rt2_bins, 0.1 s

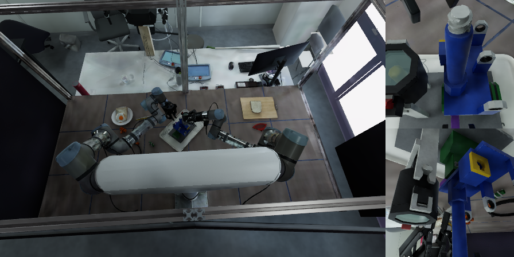R 544 9 257, 19 85 -49, -98 22 -1, 35. L 601 104 167, -32 -36 -88, -74 67 -1, 25. Camera -192 -6 1651, 42 -3 -91, -7 -100 0

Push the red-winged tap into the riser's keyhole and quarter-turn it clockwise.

0 128 128 128 128 128 128 153 128 128 128 128 128 128 184
